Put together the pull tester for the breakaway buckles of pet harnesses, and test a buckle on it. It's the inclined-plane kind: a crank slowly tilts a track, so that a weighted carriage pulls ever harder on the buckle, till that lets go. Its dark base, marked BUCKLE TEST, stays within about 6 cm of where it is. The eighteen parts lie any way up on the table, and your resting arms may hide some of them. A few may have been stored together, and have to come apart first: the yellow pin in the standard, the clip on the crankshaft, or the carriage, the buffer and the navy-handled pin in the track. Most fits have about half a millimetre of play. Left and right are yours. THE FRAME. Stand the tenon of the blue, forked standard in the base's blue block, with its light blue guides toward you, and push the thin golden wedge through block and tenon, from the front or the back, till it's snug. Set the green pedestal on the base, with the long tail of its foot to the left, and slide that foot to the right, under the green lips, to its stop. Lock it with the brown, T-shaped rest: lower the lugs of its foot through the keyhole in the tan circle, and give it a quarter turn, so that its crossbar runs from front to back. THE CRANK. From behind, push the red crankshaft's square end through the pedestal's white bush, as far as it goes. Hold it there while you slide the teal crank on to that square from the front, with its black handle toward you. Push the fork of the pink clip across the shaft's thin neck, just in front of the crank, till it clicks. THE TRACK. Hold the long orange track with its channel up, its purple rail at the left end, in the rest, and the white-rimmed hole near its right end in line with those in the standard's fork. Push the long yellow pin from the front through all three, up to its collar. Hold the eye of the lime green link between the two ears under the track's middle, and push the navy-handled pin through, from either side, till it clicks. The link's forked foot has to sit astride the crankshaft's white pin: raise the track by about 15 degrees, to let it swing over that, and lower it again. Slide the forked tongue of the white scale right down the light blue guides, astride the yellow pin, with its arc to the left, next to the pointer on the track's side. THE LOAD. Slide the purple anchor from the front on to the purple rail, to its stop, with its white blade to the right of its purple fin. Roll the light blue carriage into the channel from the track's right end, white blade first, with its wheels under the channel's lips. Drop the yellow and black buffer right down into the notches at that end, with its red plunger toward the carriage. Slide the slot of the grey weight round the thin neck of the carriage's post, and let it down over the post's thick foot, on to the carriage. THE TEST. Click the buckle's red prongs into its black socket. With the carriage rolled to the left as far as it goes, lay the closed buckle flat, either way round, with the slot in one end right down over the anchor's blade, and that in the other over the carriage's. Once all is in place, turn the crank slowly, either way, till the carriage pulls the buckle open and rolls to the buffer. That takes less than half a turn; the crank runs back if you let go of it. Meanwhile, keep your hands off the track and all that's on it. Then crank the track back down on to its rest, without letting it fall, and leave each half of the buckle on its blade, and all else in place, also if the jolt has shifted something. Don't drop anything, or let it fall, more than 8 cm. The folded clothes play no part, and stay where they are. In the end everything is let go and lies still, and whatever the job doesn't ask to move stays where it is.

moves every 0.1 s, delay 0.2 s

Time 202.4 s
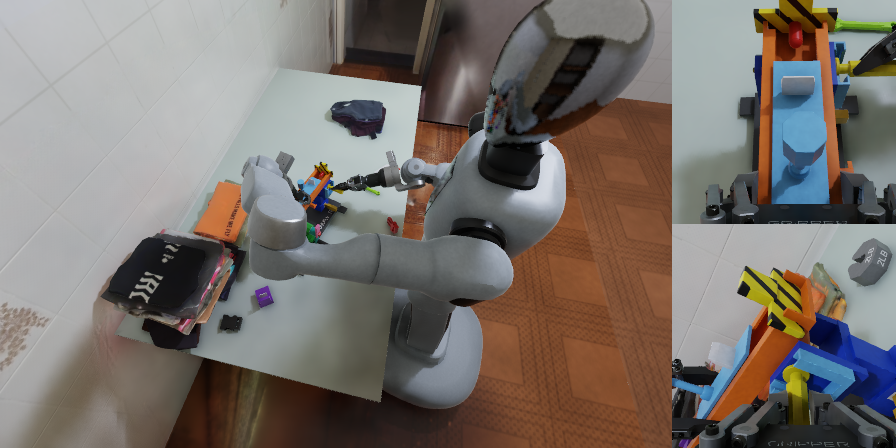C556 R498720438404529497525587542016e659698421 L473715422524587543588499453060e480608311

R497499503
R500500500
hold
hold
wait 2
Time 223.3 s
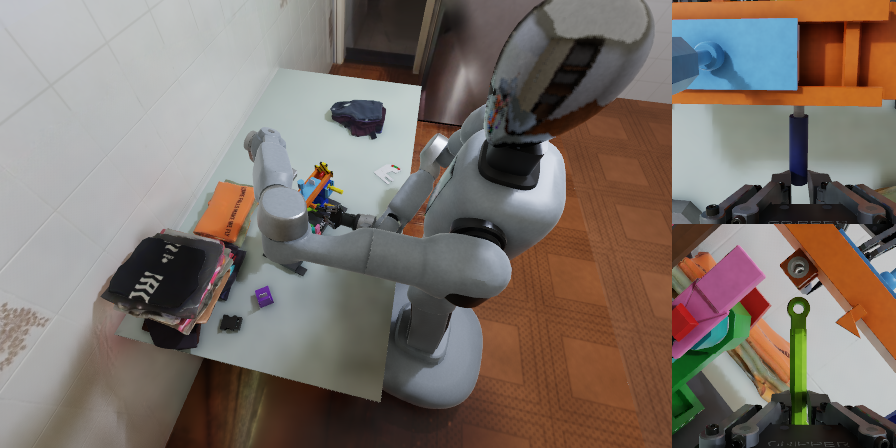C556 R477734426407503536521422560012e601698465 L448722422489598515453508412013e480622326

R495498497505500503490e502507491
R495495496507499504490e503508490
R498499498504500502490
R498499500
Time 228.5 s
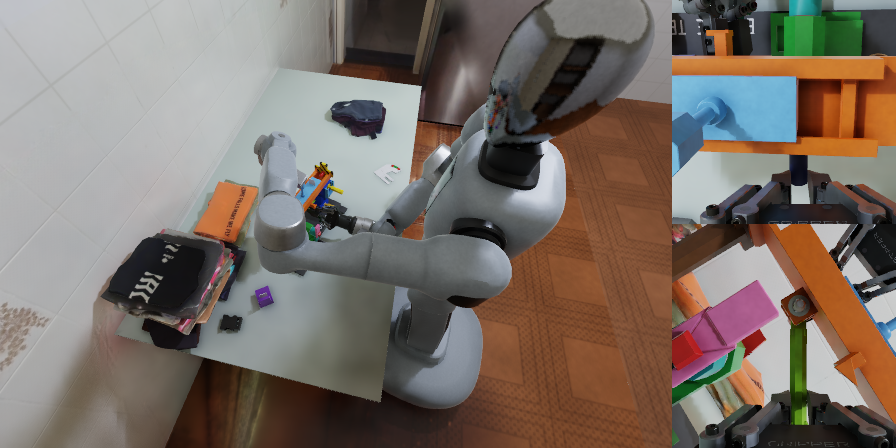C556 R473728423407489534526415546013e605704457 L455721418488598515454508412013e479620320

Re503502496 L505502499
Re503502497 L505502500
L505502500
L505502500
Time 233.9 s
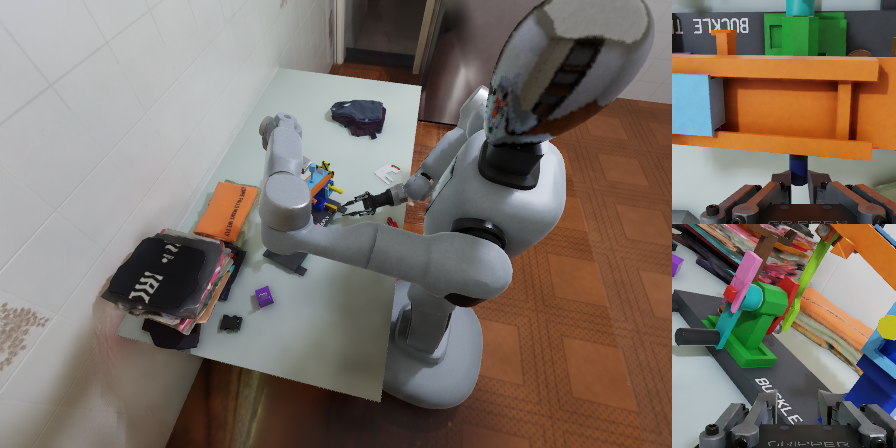C556 R507740427404525485474453584031e633664486 L455713419483598507454498411013e481614326

L499507498502500500490
L500507497
L500507498501500499490
L499507499
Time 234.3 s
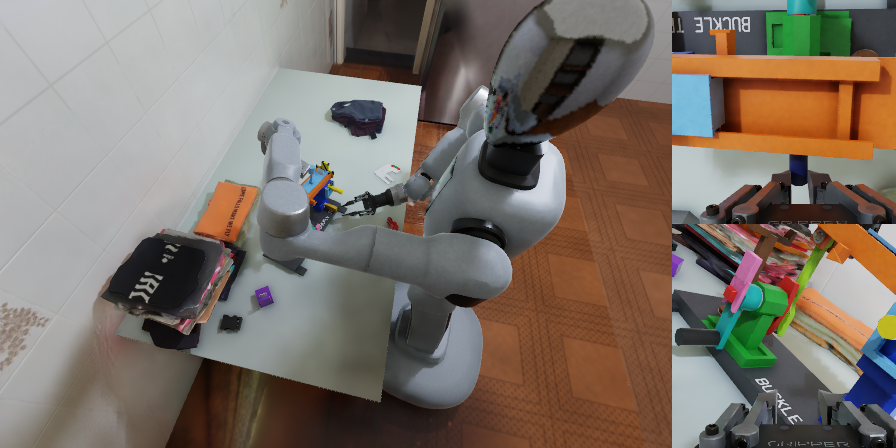C556 R507740427404525485474453584031e633664486 L455715419484598509454501411013e480616324

L499507498501500499490
L499506498501500499490e498508494
L499507498502500499490
L500506499
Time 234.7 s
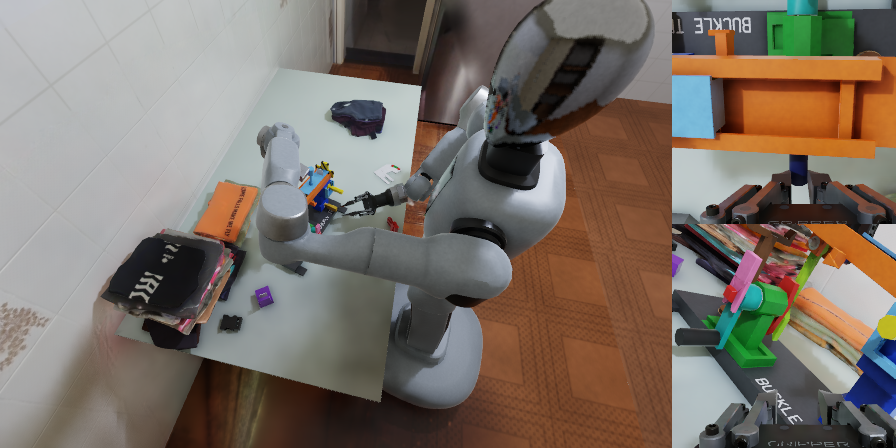C556 R507740427404525485474453584031e633664486 L455717419485598511454503411013e480617323

L500506498501500499490
L500507499502500499490
L500506499
L500504499
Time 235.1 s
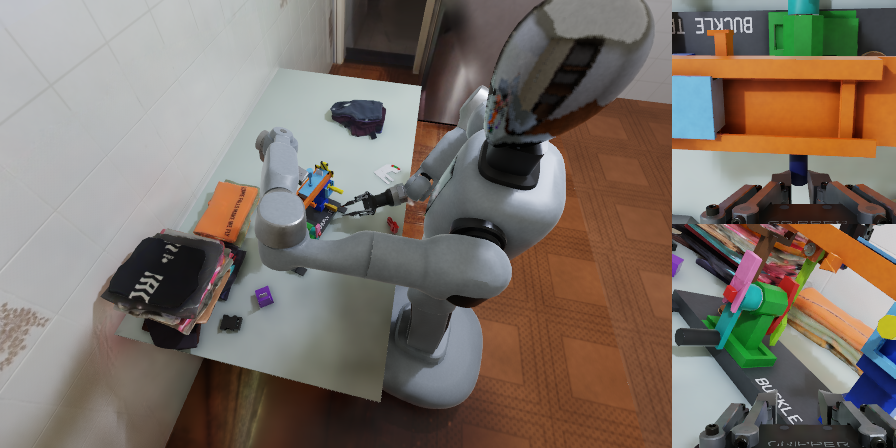C556 R507740427404525485474453584031e633664486 L455720418487598513454506412013e479620321

L500504499501500500490
L500503499
L500502499
L500502499
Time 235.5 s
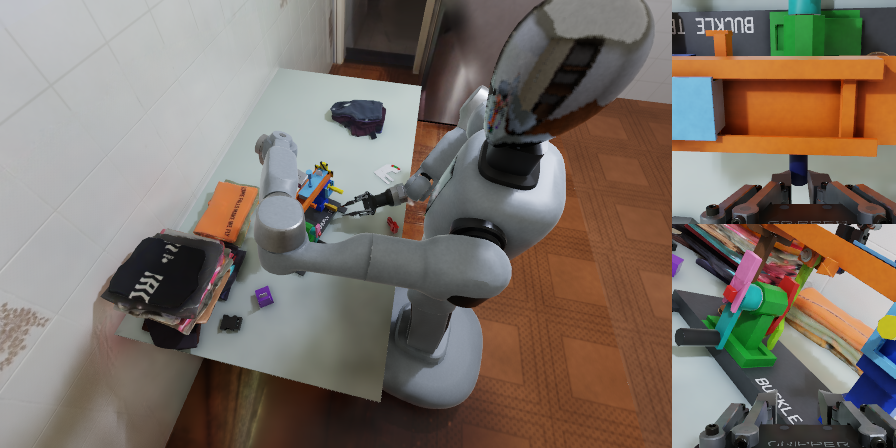C556 R507740427404525485474453584031e633664486 L455721418487598515454508412013e479621320

L500502499
L500502499
L500502499
L500501499
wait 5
L500501499499500500520
L500501499499500500520
L499500500500499500517
L497499499500499500505
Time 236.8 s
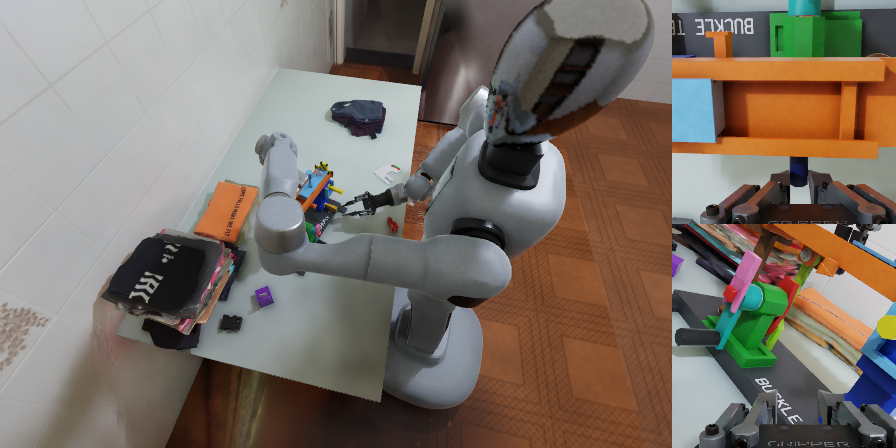C556 R507740427404525485474453584031e633664486 L456722418487598515453507412021e479621319

L498499499
hold
hold
hold
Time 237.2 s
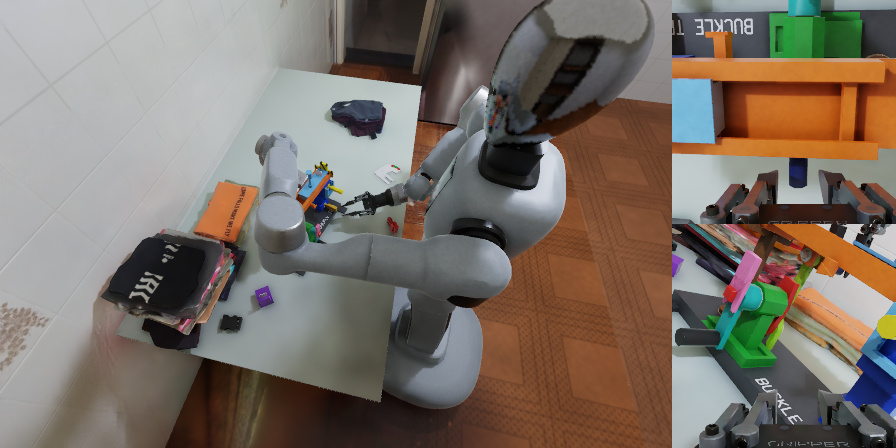C556 R507740427404525485474453584031e633664487 L455722418487598515454507411032e479621320

hold
R501500502505494496538 L501488499
R503500504509489493538 L503478497
R504496512512488493528 L503470498
R507497513512487492510 L504472497
R510497519512487492500 L503484498
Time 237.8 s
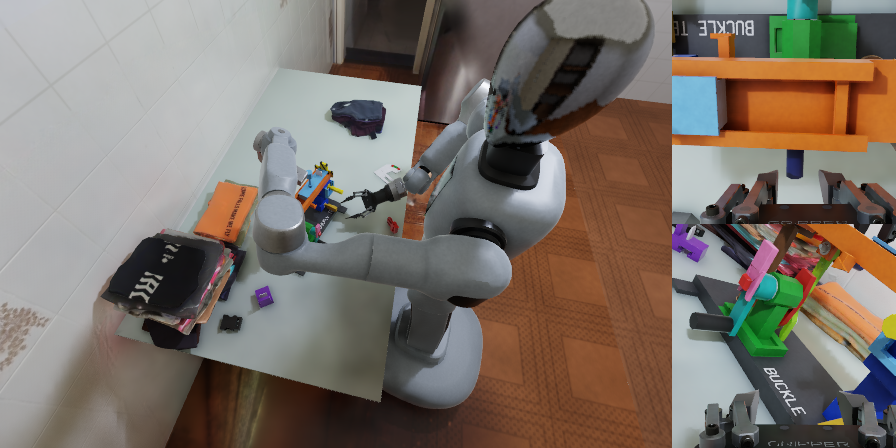C556 R508741429408533477462448577063e633658489 L456716417488598514455507411032e479618318

R511496523512487493500 L502495500
R514497527512487493500 L502501500
R516497529512487493500
R517499532512488493500
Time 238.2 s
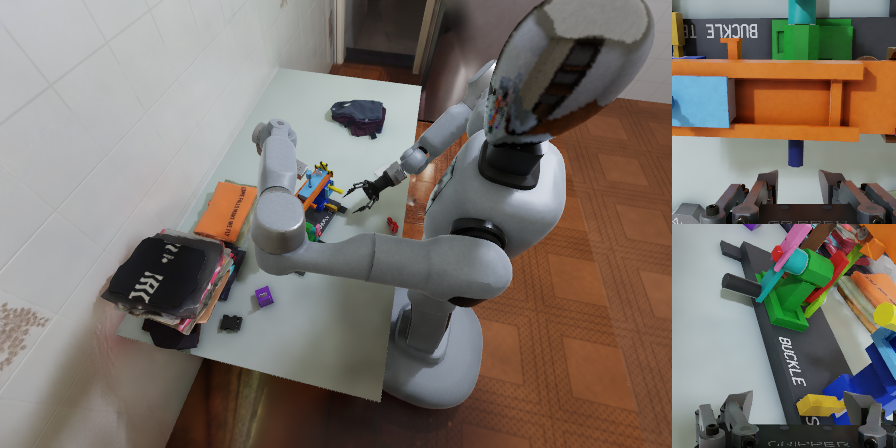C556 R513741436419548467442443558069e635645492 L456710416487598515454508411032e479615316

R517499533511489493500
R517499534510489493500
R517499534510490494500
R516500534511490494500
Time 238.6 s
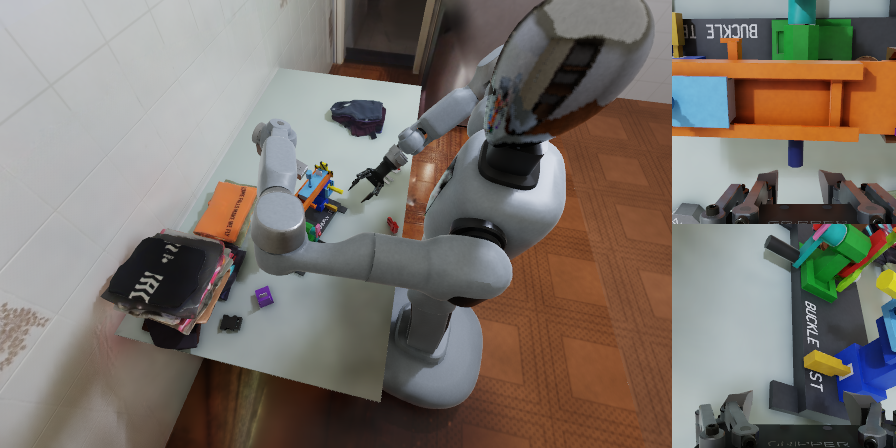C556 R521741447432562462427442537069e638634492 L456710416487598515454507411032e479615316

R517500533510490494500
R516498533510490494500
R518500534510491494500
R517499533509491494500
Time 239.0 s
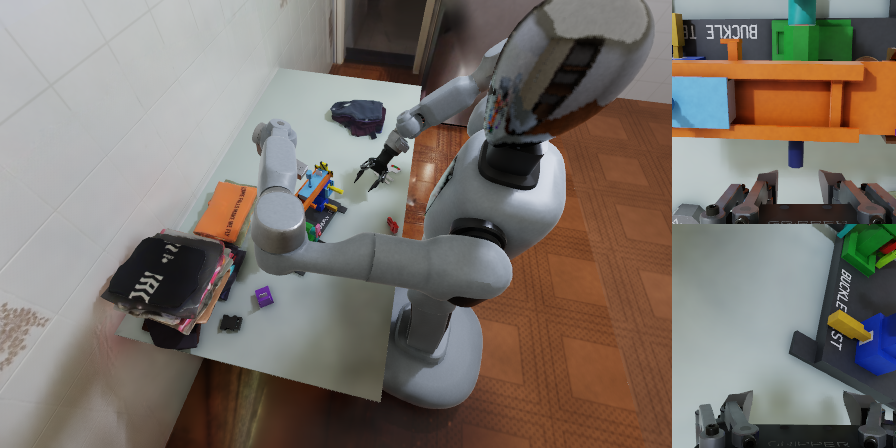C556 R529741460444573462418446517069e640628492 L456710416487598515454507411032e479615317

R518500533509490494500
R516499533510490494500
R517500533510490494500
R516499532510489494500
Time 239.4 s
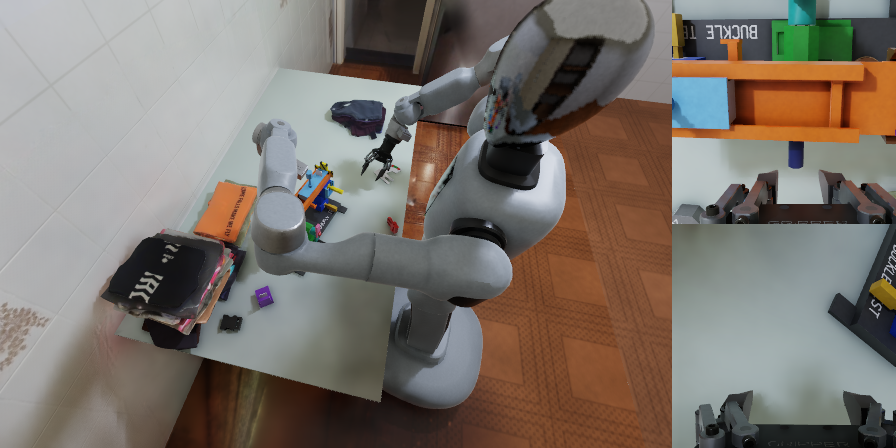C556 R537741473457583465412453497069e641626491 L456710416487598515454507411032e479615317

R517500533511489493500
R516499532511488493500
R514499527510489493500
R507499518506493496500
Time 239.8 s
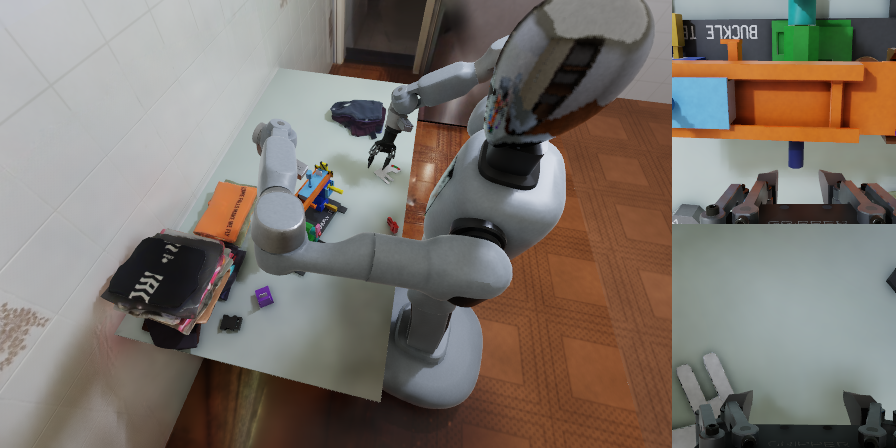C556 R545741486472592472410465476069e641626491 L456710416487598515454507411032e479615317

R505500513506493496500
R508501514507492495500
R505500512506493496500
R503500508504495498500
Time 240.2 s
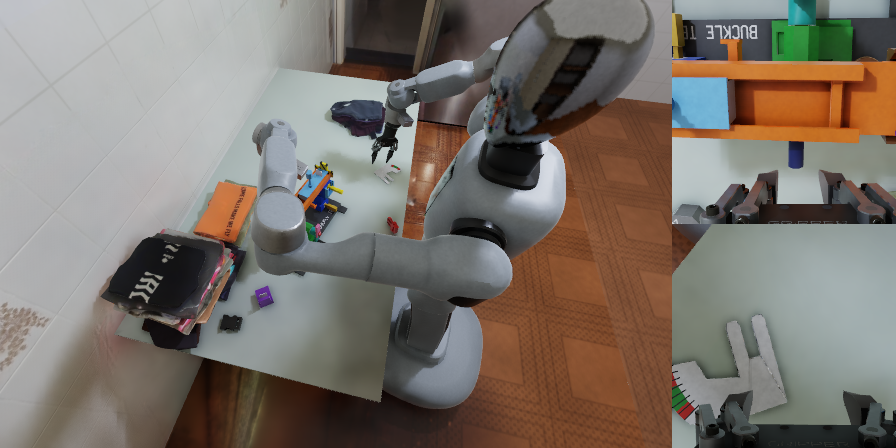C556 R549741494482596480411475461069e640628491 L456710416487598515454507411032e479615317

R502500506504495498500
R504500506505494496500
R502500505505494496500
R501500504505494497500
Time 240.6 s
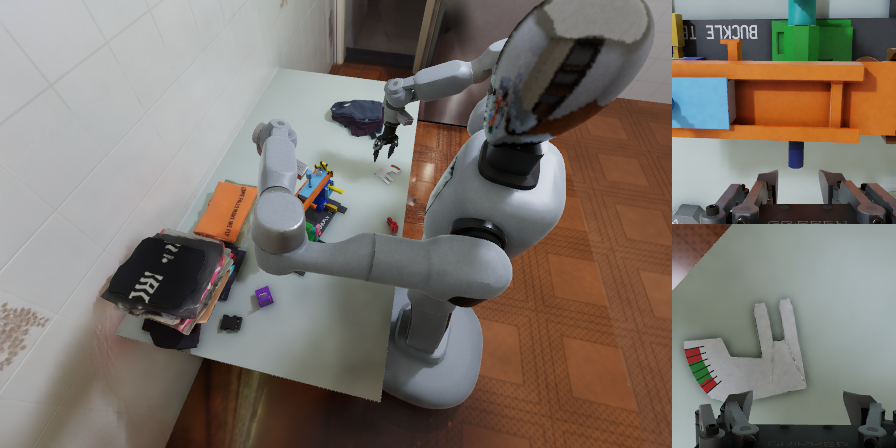C556 R552741498489598486414483453069e639629492 L456710416487598515454507411032e479615317

R501500502504495498500
R501500502506492496500
R502500503509488493500
R498500499506492496500
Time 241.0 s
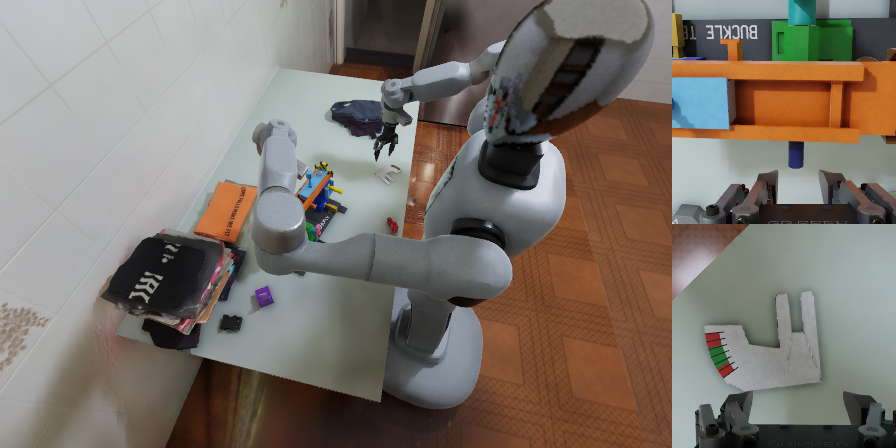C556 R553741501495600493417492445069e638631492 L456710416487598515454507411032e479615317

R496500496501497500500
hold
hold
hold
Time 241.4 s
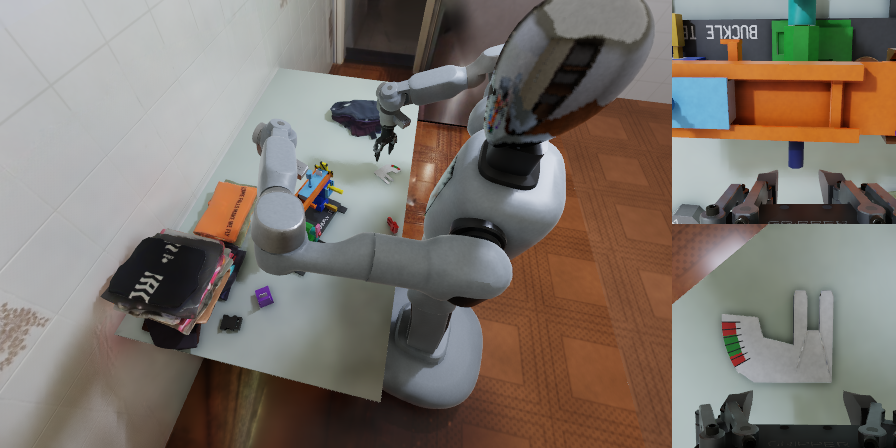C556 R553741501500600499422499437069e636634493 L456710416487598515454507411032e479615317

hold
R503510489500500500484
R506519479500500500484
R507516481499499499488
R506514483
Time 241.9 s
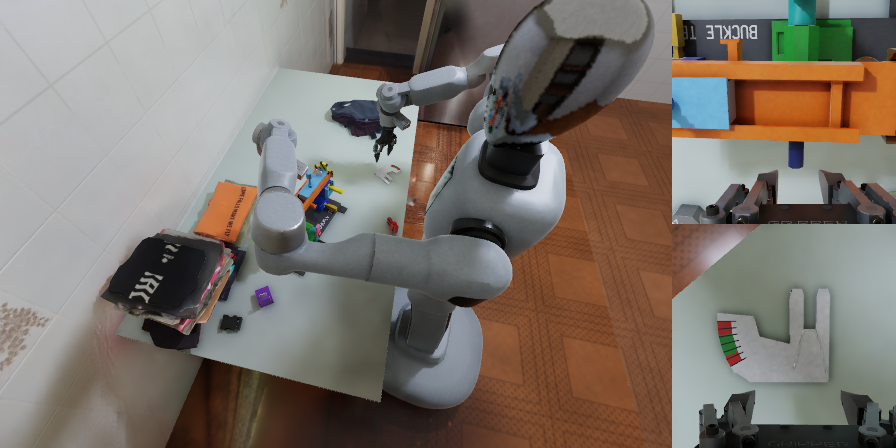C556 R553743499499600500422499438061e636634493 L456710416487598515454507411032e479615317

R505516484
R507518480
R505511487
R503510493
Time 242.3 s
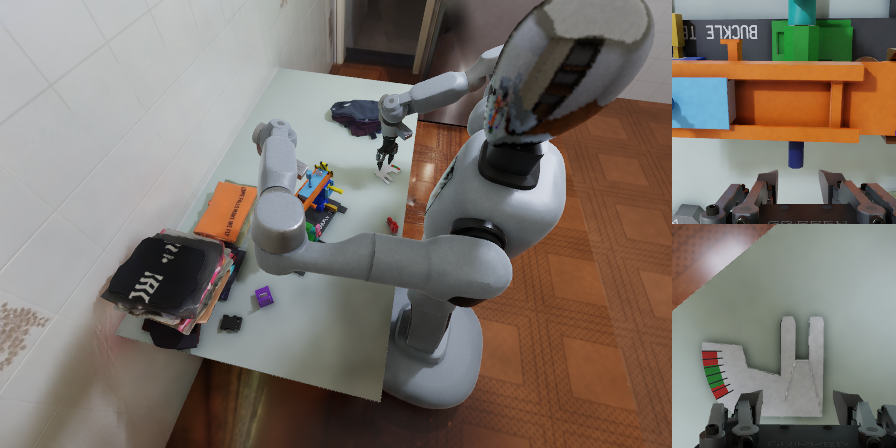C556 R555749493499600500422499437054e636635493 L456710416487598515454507411032e479615317

R502512496
R502513496
R502511498
R502510498
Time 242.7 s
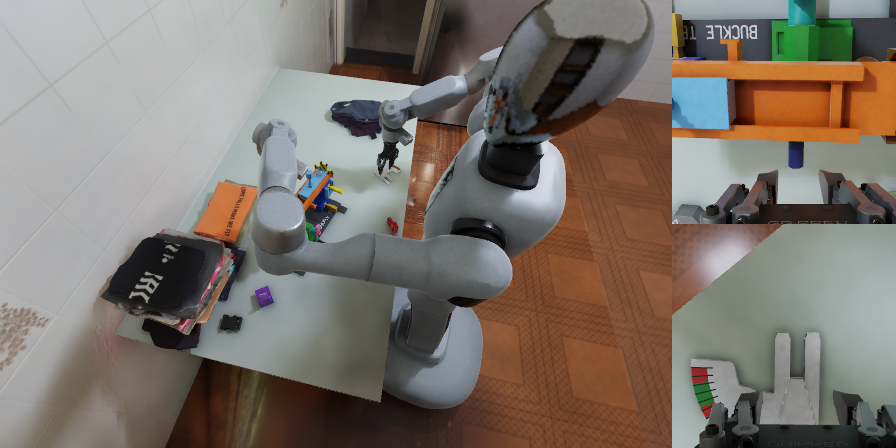C556 R556753491499600499422499437054e636636493 L456710416487598515454507411032e479615317

R502510498
R502510498
R502509498
R502506498
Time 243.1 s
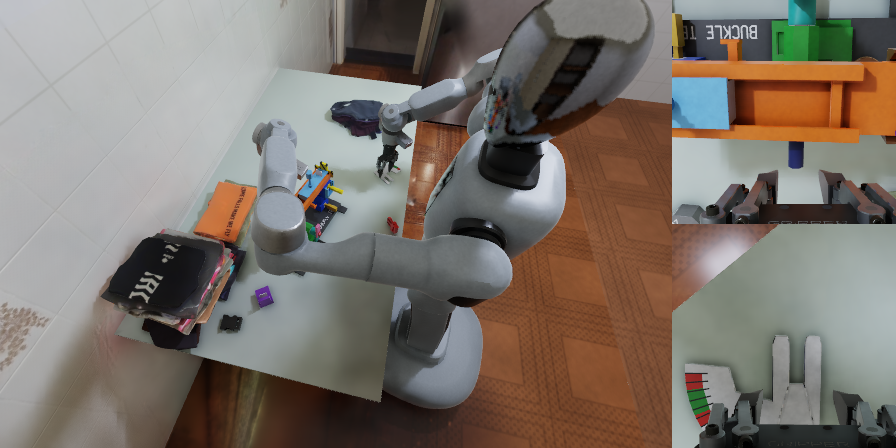C556 R556756491499600499422499437054e635638493 L456710416487598515454507411032e479615317

R502503499
R502502499
R502502499
R501502499
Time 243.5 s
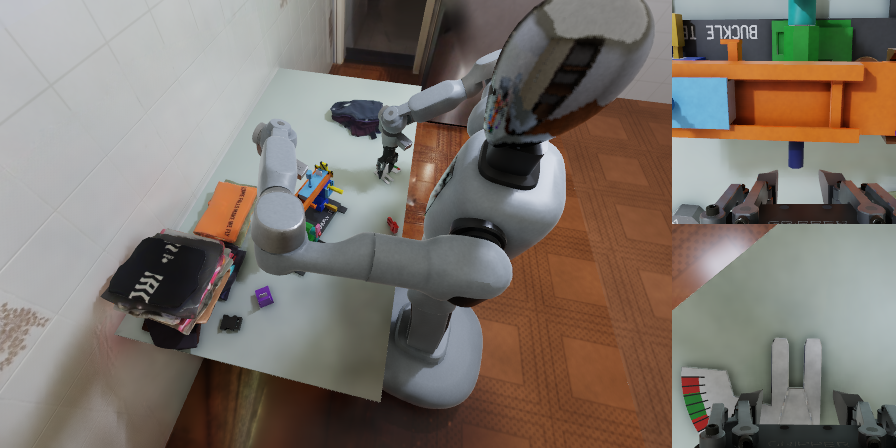C556 R556758490499600499422499437054e635639493 L456710416487598515454507411032e479615317

R501502499
R501502500
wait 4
R500501500
R500502499
R501503499
R500502500
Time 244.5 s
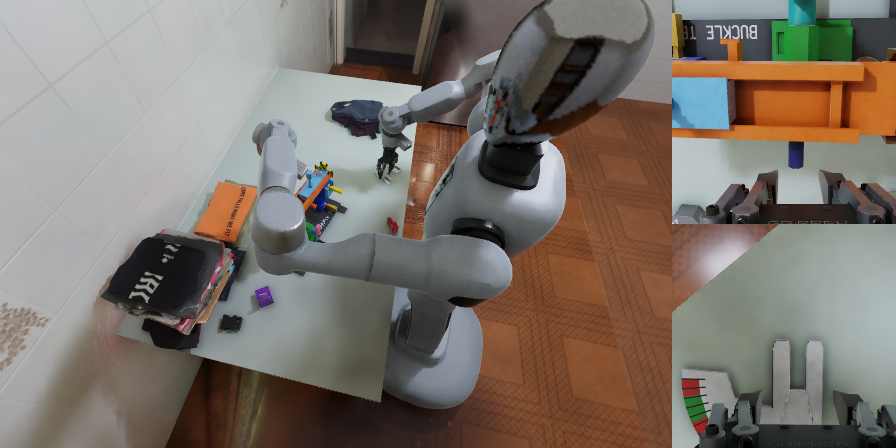C556 R557758490500600499422499437054e634639493 L456710416487598515454507411032e479615317

R500502500
R500502500501501500500
R500502500
R500502499
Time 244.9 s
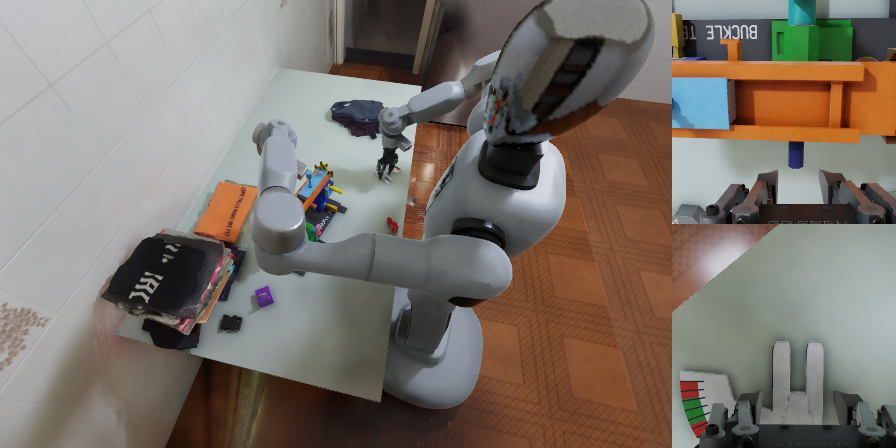C556 R557759490500600499422499437054e634640493 L456710416487598515454507411032e479615317

R500500500
hold
R500499500
R500498500
hold
R500499500500500500460
R500499500500500500460
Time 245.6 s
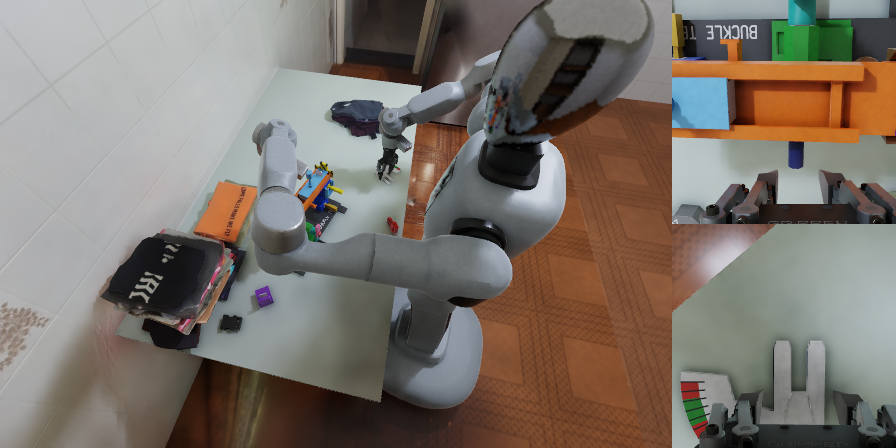C556 R557759490500600500422500438054e634640493 L456710416487598515454507411032e479615317

R501499500500500500460
R501499501500500500461
R500499500500500500461
R499500499500500500461
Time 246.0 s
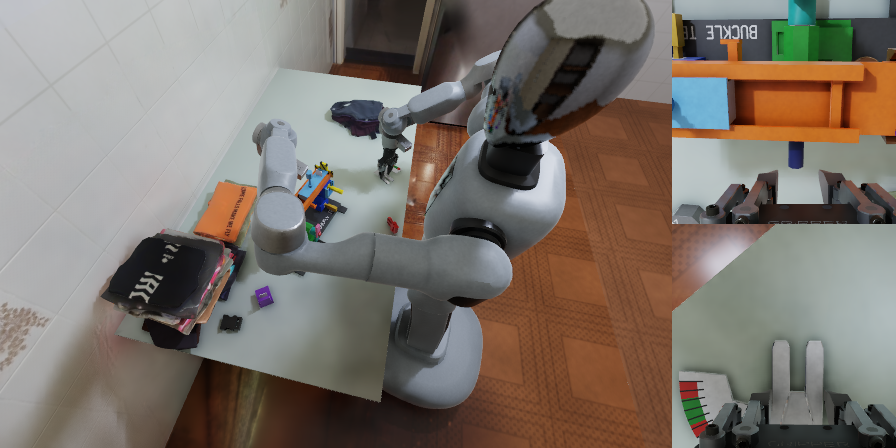C556 R557759490500600500422500438039e634640493 L456710416487598515454507411032e479615316

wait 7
R500485500 L506491498504498493500
R500471500 L512482496507496486500
R500469503500494504490 L514476494508495486500
R502476501498489506490 L518474494507496488500
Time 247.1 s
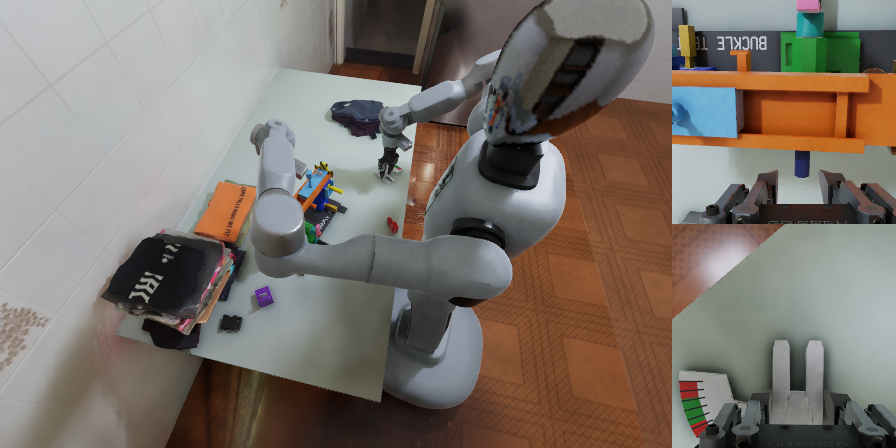C556 R557756490500600499421500438039e635637493 L459709416495598518456514411032e479615314

R507480498498486507490 L524476492507497489500
R507481496498484508490 L525478491506497490500
R509479493497483507490 L528480490506497490500
R507478492497484507490 L529481491506497490500e502508473
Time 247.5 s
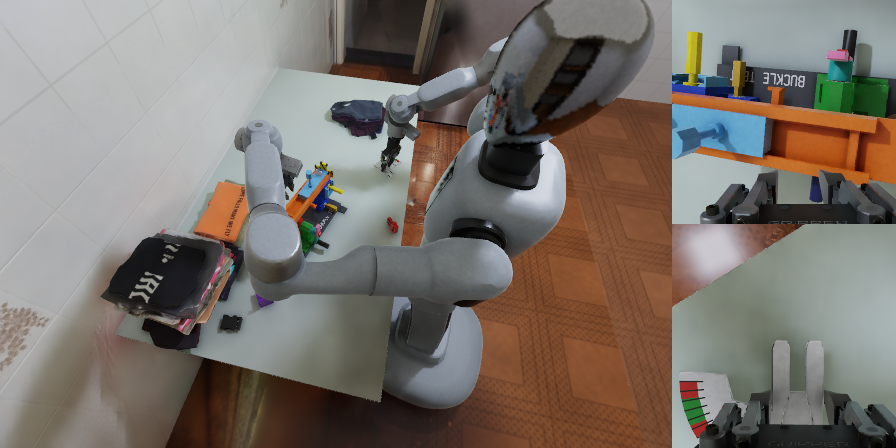C556 R556746489490599496433490426039e641625491 L468699413511595528466530411032e479615303

R505476490497484508490 L530485490505497490500e502512472
R503475489497484508490 L533489490505497489500
R502474488498484508490e503461487 L534492489506497489500
R500473486498484508490e499459487 L532493488506497490500
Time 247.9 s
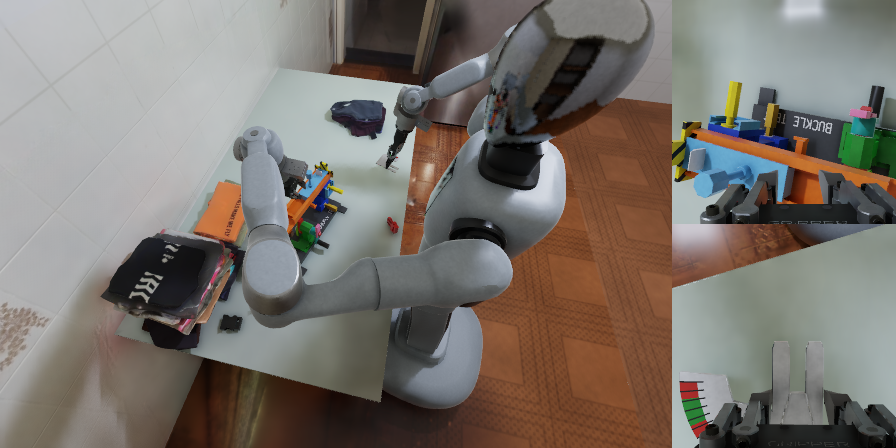C556 R558736485480597487456479413039e646612486 L480692409524590536475541412032e480617292

R501473484498483507490 L534497488506497489500
R499473484498483508490 L535500489506497488500e507522471
R496472483498484509490e497469487 L534506488507497486500e509528471
R495472482498484509490e494469487 L533508489508496485500
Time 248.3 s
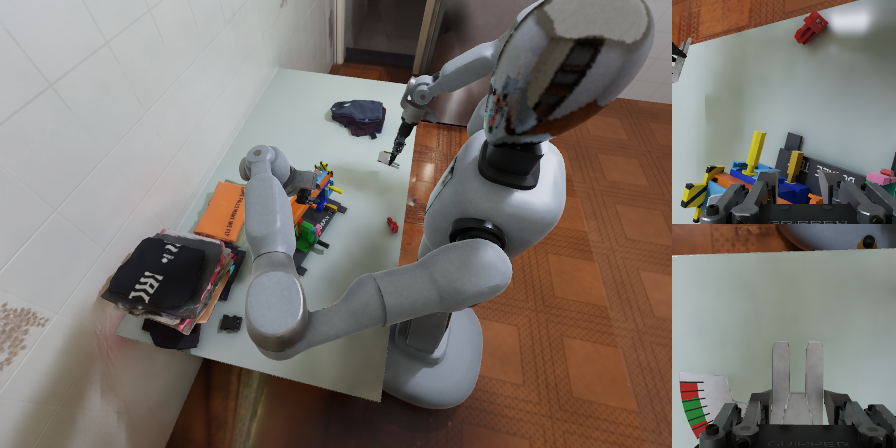C556 R557725478472593477481471406039e647598481 L493690405536582545487552416032e483622280

R496475480499483508490 L524512491508495484500
R494475479499484508490 L518512494508496483500
R491475478499484508490 L508509496504497490500
R489475478499483509490e499492495 L499504498501498498500
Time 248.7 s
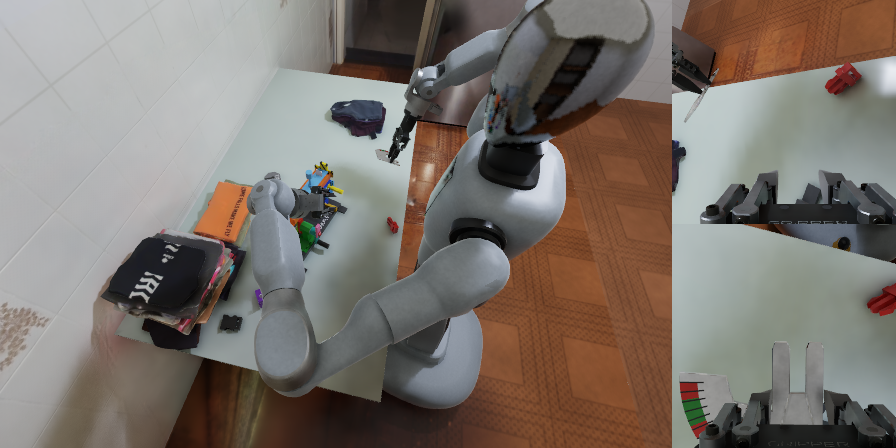C556 R554714470467588466508467406039e646589477 L505693401549566556504563423032e487631270

R488477476498483509490e497495498 L497498501e501507499
R489480476499483508490 L498499501e501508499
R487483475499483508490
R486484474499483509490
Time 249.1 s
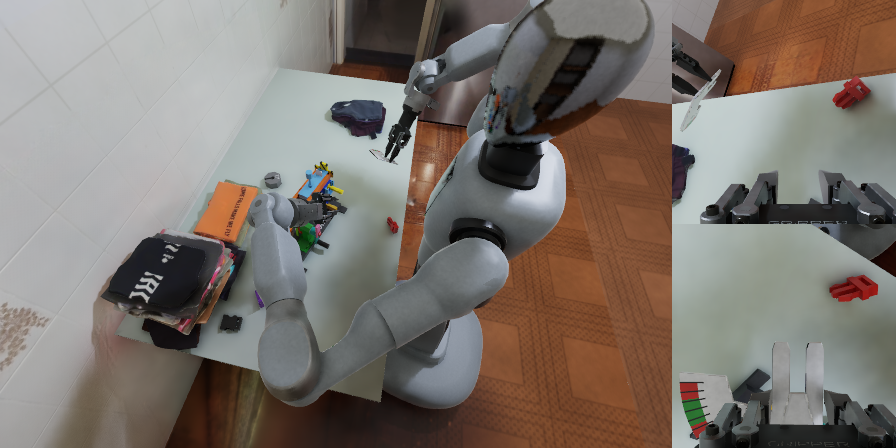C556 R550704460465583456535468412039e647587476 L506694401552562559508565424032e489635267

R485486473499483509490
R484487473498482508490
R484490472498482508490
R483493475499483509490e489525518
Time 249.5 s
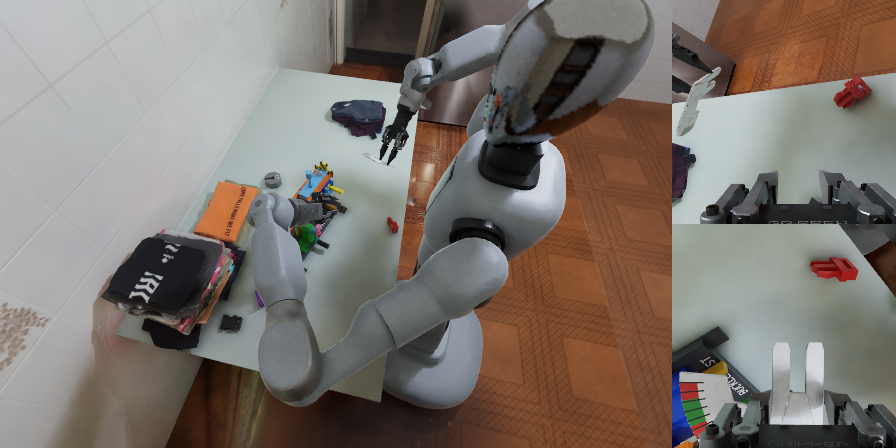C556 R545698449468578446559472425039e646592479 L506694401551562559509565424032e489636267

R483497474499483509490e488532519
R484500475499483508490
R483502475498483508490 Le501508500
R482503476498483508490 Le501508500
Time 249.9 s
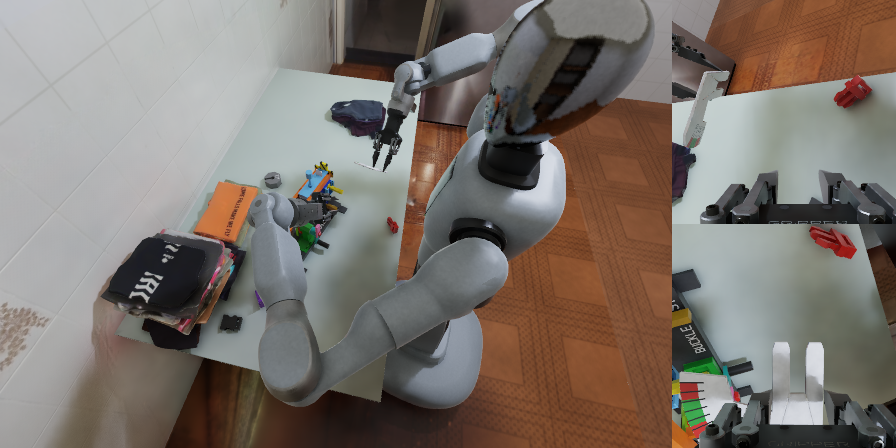C556 R538696438474573437580480443039e642606486 L506694401551562559509565424032e489636267

R482505476498483508490
R480505476497484509490
R478505477496484510490
R481509480497483509490
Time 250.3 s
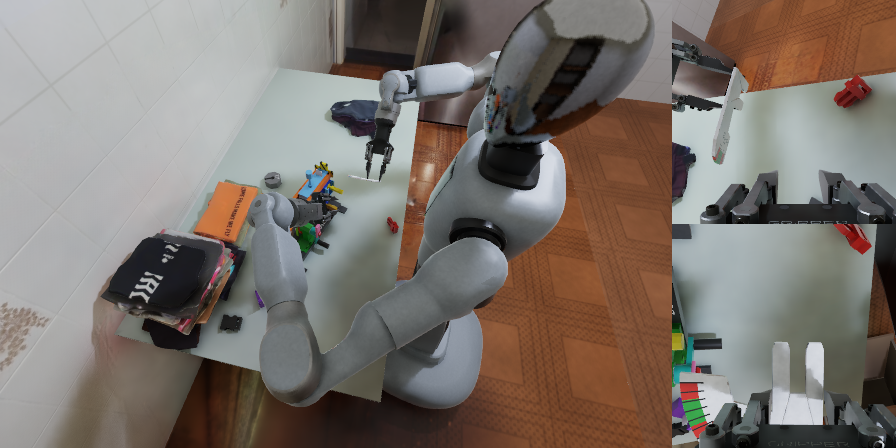C556 R534699428484571431593488466039e636642492 L506694401551562559509565424032e489638267

R485513483498483507490e463524501
R487513486499484506490e467510504
R492510494500490503490
R493509496499492503490 Le501507500
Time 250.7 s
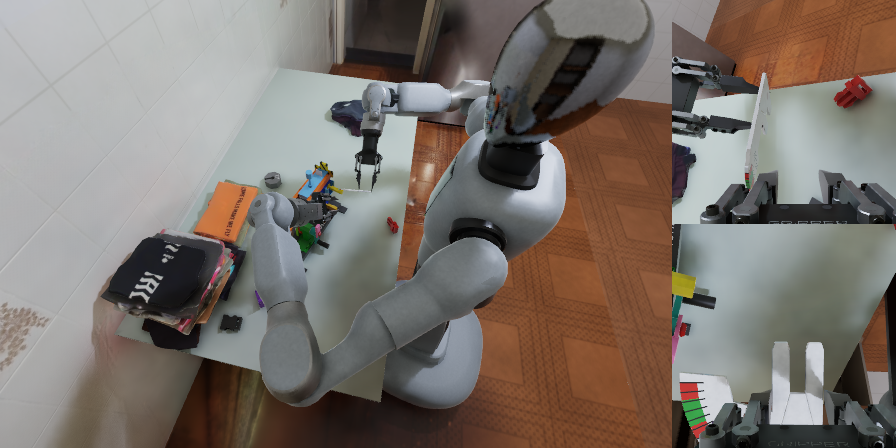C556 R527703419494566425600499491039e622663490 L506694401551562559509565424032e489638267

R494510497499491504490 Le501508500
R495510496499491503490e482496504
R496507497500493502490e485488507
R497507501501493502490
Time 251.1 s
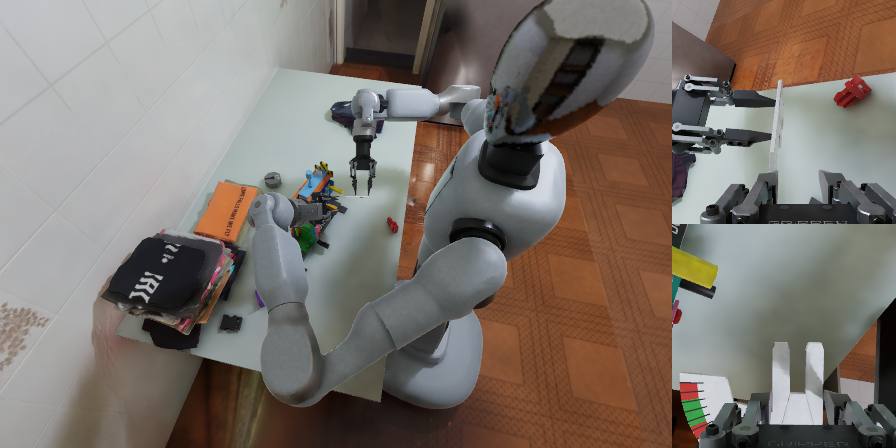C556 R525706417501565424600505505039e614666490 L506694401551562559509565424032e489639267

R496507500500492503490
R496508499500492503490e485495503
R496508500500492503490e485490505
R498506502500495501490
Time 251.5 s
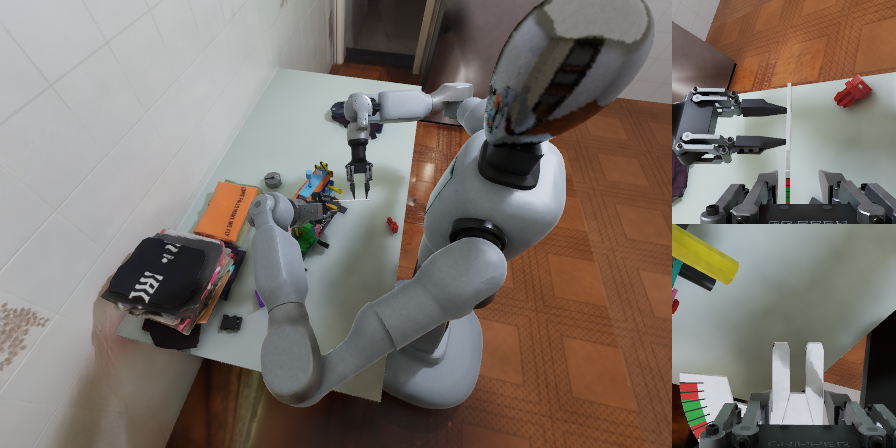C556 R524709416507565424598509517039e608665491 L506694401551562559509565424032e489640267

R499503502
Re500496502
hold
R500501502
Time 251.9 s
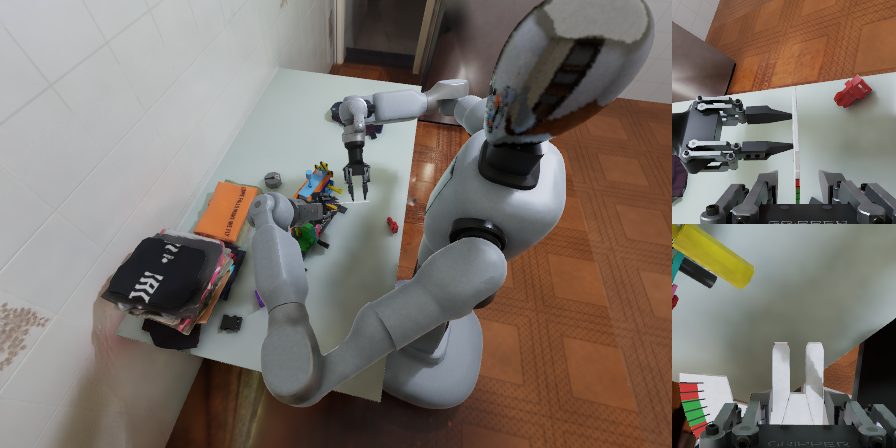C556 R523710415510565425597511523039e604663492 L506694401551562559509565424032e489640267

hold
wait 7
L507506506499499500496
L513511511498498500500
L517510510498499499500
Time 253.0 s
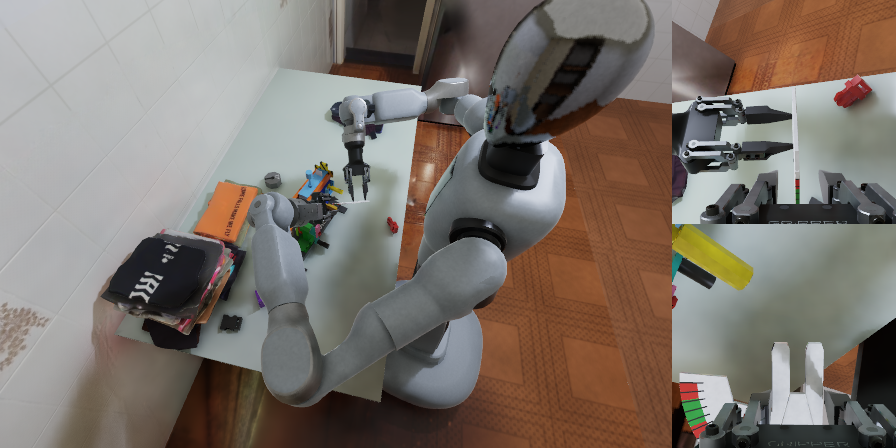C556 R523711416511565425597511523039e604662492 L505695401551563559509564424031e489640267

L513509508
L509509508
L508508506
L507506505
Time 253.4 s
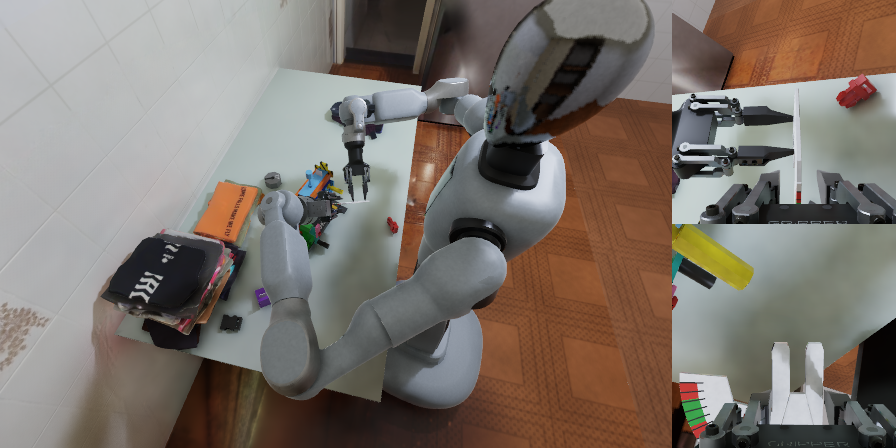C556 R523711416511565425597511523039e604662492 L510699405550564559511563423029e488642270

L506505505
L506505504
L505505503
L505504503
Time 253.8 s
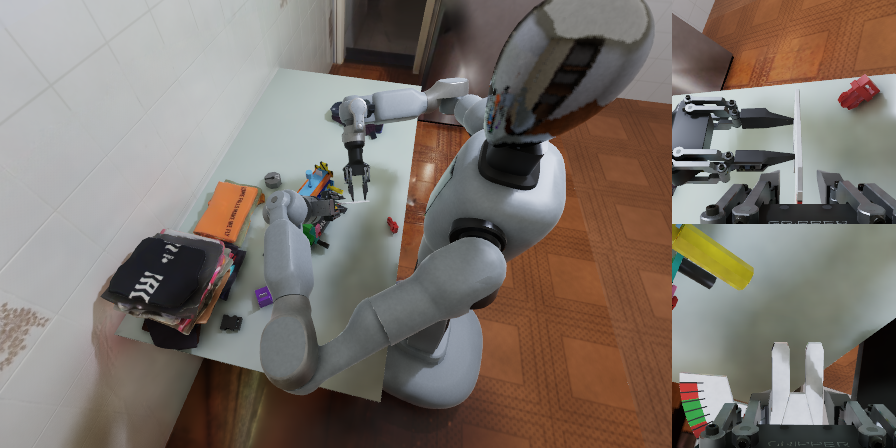C556 R523711416511565425597511523039e604662492 L512701408550564559511563423029e487643272

L505504504
L504503502500500500471e501506502
L502501500500500500471e501505500
L501499500500500500482
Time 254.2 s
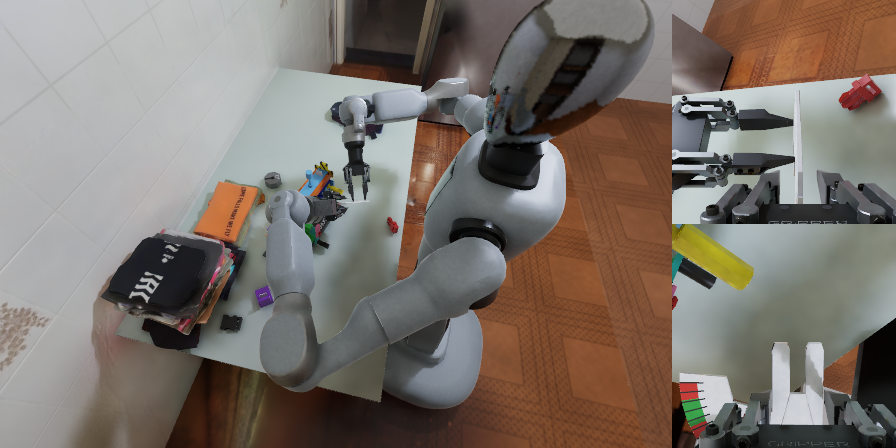C556 R523711416511565425597511523039e604662492 L513703409550564559511563423023e487644273

hold
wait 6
R500500500500500500520
R500500500500500500520
R500500500500500500518
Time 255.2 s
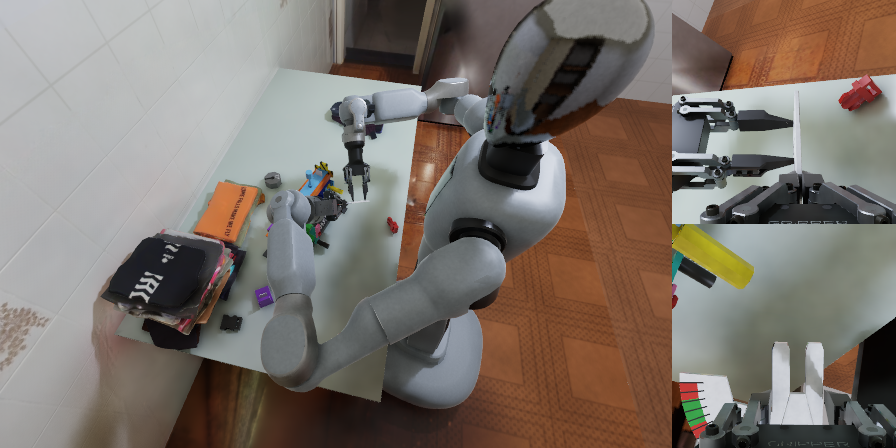C556 R523711416511565425597511523040e604662492 L513703409550564559511563423004e487645273

R500499500500500500506
hold
hold
hold
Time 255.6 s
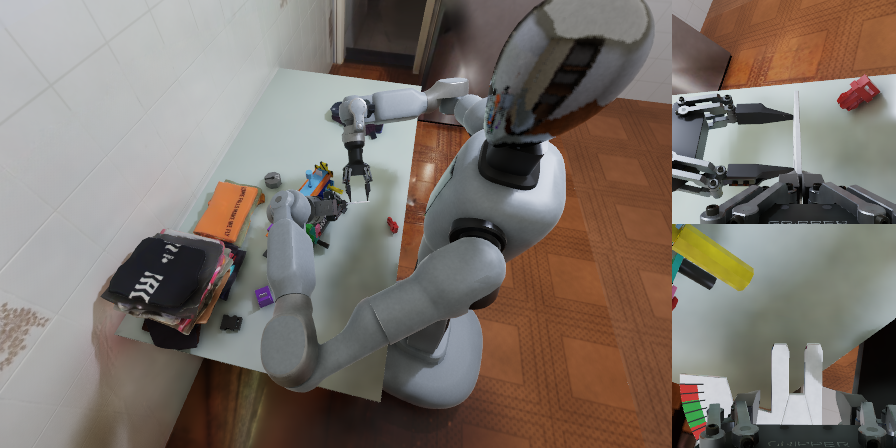C556 R523711416510565425597511523058e604661493 L513703409550564559511563423004e487645273

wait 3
R499493508
R498486516
R495482522
R497483523
R496486521500508501500 L498499502497494496497
R495489519499515501500 L496498504493488493497
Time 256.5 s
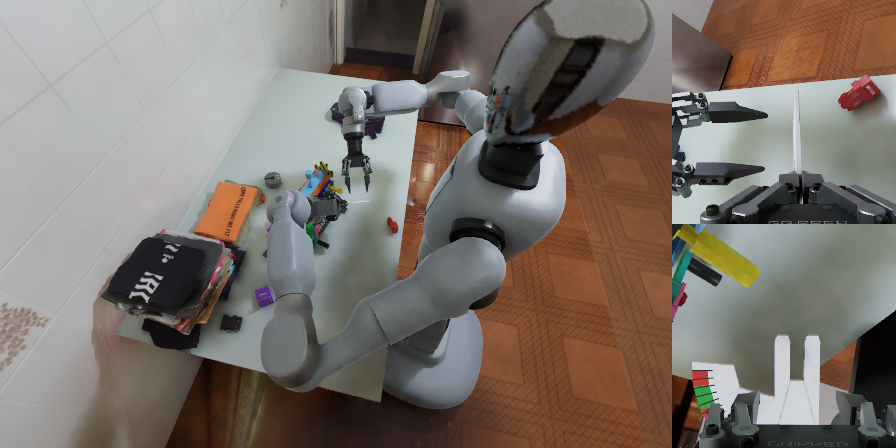C556 R522704422511564424597511523058e605655495 L513703409550564559511563423004e487645273

R498487521499515500500e531476503 L492497506492487492497
R497484522499513500500e526477502 L491494509492487492497
R494482525500512501500 L486492514492486492497
R494482525499511501500 L483489516492486492497
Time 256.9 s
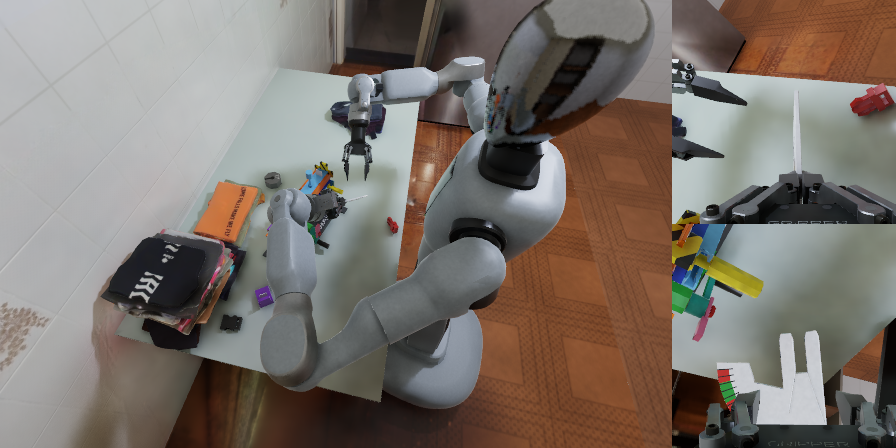C556 R520698430496563423599512505058e614646497 L511702411547564561529553421004e487644274

R494480525499511501500 L480488518492486492497
R493480527500511501500 L479488519492486492497
R493480527500511501500 L478487519492486492497
R492480527499511501500 L478487519492486493497e495502518
